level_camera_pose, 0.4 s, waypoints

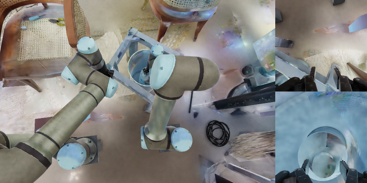R 172 1070 463, 0 100 -1, -84 0 -54, 64. L -135 843 314, 10 99 -8, -99 11 12, 39. Camera 1334, 7 96 27, 100 -7 0
R543767366500600499416500446064 L466711329510599492401511512039

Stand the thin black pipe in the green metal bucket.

R543756366500600500416500446064 L466711329510599492401511512038
